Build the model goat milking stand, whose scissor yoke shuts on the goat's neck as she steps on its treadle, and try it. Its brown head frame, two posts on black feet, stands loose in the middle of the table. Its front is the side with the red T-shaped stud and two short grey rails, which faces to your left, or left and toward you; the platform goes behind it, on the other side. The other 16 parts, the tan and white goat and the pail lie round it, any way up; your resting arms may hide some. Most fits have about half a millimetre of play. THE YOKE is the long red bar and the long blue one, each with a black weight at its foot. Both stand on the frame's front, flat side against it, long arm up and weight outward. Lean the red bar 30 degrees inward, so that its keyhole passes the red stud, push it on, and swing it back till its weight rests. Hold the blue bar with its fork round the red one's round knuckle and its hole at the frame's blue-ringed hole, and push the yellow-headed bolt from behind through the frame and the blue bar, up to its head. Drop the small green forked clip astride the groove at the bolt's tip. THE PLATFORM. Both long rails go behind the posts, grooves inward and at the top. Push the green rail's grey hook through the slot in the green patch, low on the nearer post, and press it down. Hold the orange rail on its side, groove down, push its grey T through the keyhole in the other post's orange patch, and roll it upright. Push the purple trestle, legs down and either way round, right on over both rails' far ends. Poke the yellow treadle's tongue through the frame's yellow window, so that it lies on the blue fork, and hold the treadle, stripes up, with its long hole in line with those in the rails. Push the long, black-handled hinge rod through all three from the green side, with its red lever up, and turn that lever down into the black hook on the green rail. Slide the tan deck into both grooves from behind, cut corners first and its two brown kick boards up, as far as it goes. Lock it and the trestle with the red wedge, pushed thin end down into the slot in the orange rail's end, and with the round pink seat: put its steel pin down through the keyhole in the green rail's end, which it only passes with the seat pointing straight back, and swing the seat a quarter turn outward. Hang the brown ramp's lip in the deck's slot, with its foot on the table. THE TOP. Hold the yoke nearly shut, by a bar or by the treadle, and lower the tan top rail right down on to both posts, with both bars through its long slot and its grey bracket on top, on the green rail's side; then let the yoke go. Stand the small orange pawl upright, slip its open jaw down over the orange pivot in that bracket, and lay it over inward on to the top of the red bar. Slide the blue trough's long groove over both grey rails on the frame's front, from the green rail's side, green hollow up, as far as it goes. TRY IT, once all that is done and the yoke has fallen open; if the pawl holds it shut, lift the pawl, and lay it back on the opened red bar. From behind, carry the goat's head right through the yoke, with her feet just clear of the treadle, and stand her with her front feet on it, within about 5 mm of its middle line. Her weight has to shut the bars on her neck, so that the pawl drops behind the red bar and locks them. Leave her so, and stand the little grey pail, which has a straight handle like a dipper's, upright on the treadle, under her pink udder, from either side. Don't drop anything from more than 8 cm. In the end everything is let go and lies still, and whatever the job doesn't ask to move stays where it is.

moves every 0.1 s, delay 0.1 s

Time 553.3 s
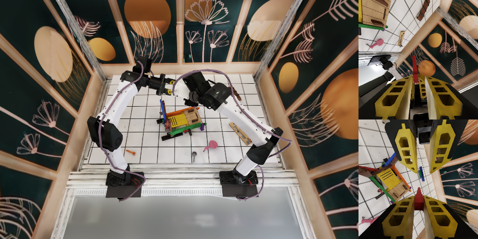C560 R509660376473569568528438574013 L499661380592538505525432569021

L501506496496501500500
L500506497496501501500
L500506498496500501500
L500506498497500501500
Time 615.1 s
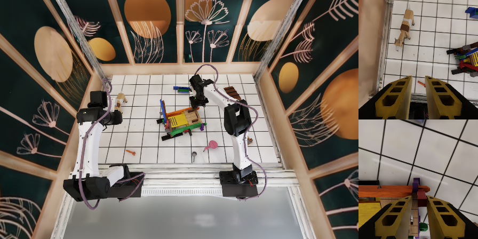C560 R526724399493597522595500531024 L417686356497587549600499507021

R504476498503501499500
R503483499503501499500
R503493499
R503502499
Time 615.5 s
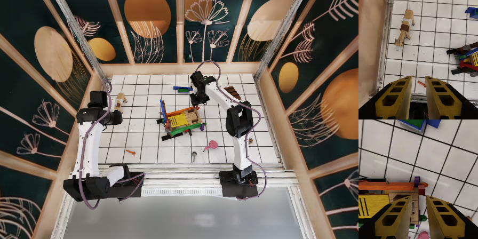C560 R526716398491597525595501531024 L417686356497587549600499507021

R503506500
R503506501
R502506501
R501505501
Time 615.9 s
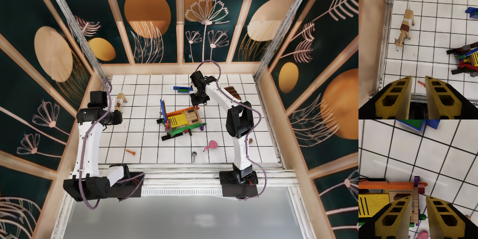C560 R526716398492596525595500531024 L417686356497587549600499507020

R501505500
R500505500
R500505500
R500505499
R500505499
R505496488497489496500
R509487476495479493500
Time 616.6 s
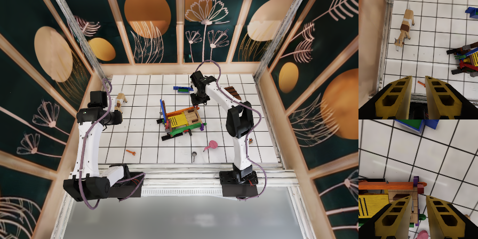C560 R527716398493597525595499530024 L417686356497587549600499507020

R514481464495466491511
R516473456497457492511
R517472451499451493519
R517476450499449494513
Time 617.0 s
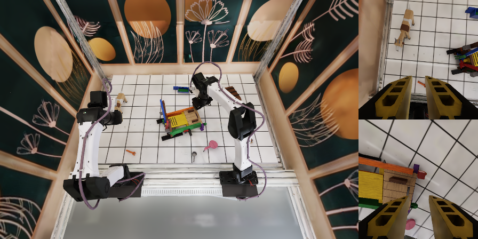C560 R530715391496598518586493551034 L417686356497587549600499507020

R515487450498447495519
R514497450497446495513
R514503450496446497520
R513504450496446498514
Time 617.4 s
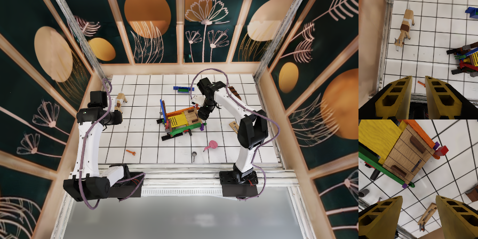C560 R538711376498599514547489587063 L417686356497587549600499507020

R511507452497445500511
R510510452497445501505
R509517454498445503500
R507521457499445505500
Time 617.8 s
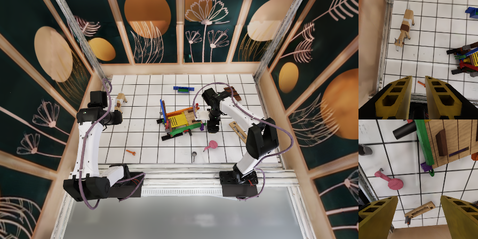C560 R544716360499600505499495600077 L417686356497587549600499507020

R505527461500450507500
R503531465500454508500
R500528472499469507500
R498524478498482506500
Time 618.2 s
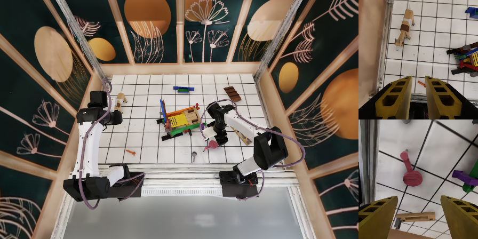C560 R549726345499600498456501590077 L417686356497587549600499507020

R493512490500491507500
R491504497501495507500
R490498501502496507500
R490497500501497507500
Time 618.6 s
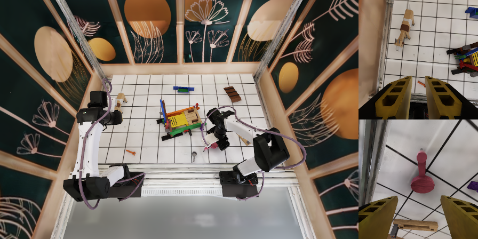C560 R550732341500600496448503586077 L417686356497587549600499507020

R491497498501497507500
R492497498500497506500
R493498497500498505500
R496499498499499503500
